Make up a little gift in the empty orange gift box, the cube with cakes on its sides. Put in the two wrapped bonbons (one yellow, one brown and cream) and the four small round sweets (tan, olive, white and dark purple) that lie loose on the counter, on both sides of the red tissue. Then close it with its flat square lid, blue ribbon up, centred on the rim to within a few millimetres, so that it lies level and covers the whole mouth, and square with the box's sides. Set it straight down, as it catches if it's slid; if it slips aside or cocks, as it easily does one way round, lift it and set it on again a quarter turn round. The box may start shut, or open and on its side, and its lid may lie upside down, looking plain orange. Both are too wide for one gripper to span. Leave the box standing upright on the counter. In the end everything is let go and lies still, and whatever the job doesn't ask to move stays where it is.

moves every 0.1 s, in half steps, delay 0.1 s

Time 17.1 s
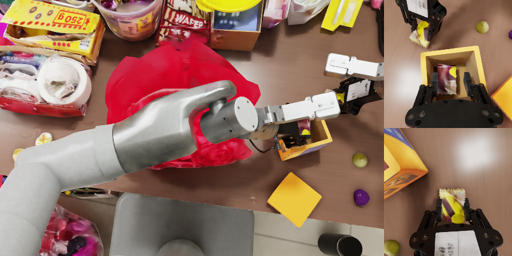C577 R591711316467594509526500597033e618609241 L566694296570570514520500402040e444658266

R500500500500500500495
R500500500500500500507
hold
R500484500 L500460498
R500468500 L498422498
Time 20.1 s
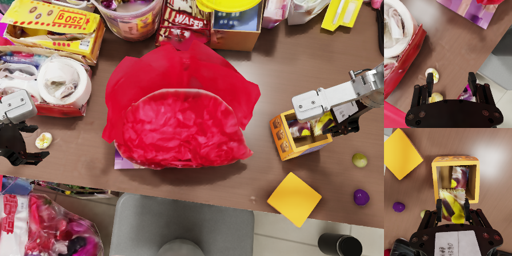C577 R571680295483598490472505596033e619589235 L423691284538590520554496416054e375586211

L382574479499468518500
L430546482498482511500
L477516488496494503500
hold
hold
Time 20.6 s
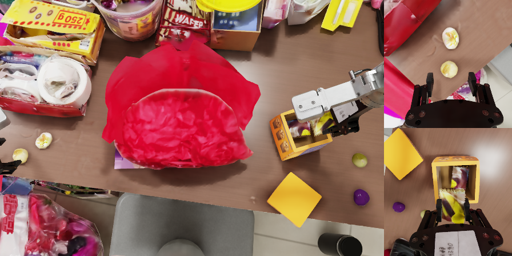C577 R571680295482598490472505596033e619589236 L409700281528593524565500424054e376584210

L496500499
L496500499
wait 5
R489508494474500505500 L502526500
R479518487449498509500 L502552500
R485538497454498506500 L508558501
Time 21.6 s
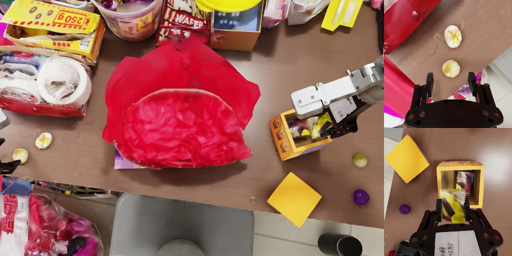C577 R570681293479595477471517594033e616589240 L408703281527593524566500425054e376585211

R490552500468498504500 L511550502
R499558496482498499500 L509536503502502500495
R508562499495500495500 L504526499500502500495
R504544497 L502518500500500500494
R503528493 L502512500500500500494
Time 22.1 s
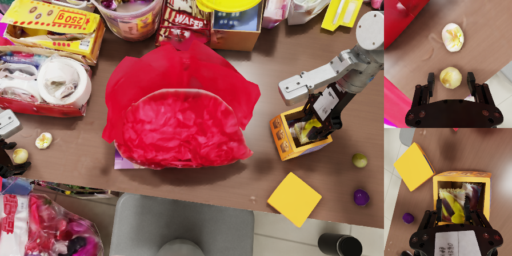C577 R568694293478588459470534589033e606593256 L409713282527593524566500425050e374592216

R502512498498500500514 L502508500500502500494
R502504498498500500507 L502504500500502500494
L504502499500500498494
L504502499500500498494
L502502500500500500494
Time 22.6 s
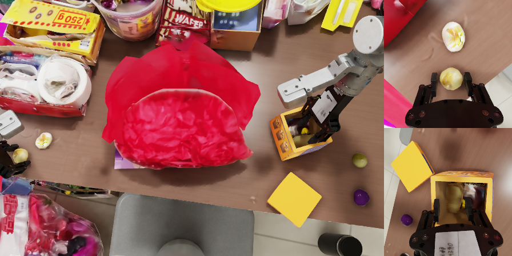C577 R568695293478588459469534589040e605594256 L409714282527593524566500424040e373592217

L504500499500502500494
L502500500500500500494
L504500499500500500494
L502500500500500500494
L502500500500500500495
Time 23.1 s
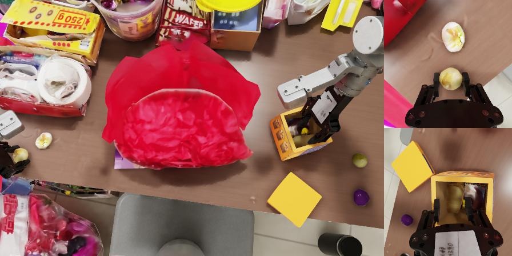C577 R568695293478588458469534589040e606594256 L409714281527593524565500424035e374592216

L500500500500500500495
L500500500500500500507
R500468500 L500478500
R502436500 L500456500
R536444499521496502515 L524420508501506494500
R576472492537494503515 L549398511502512487500
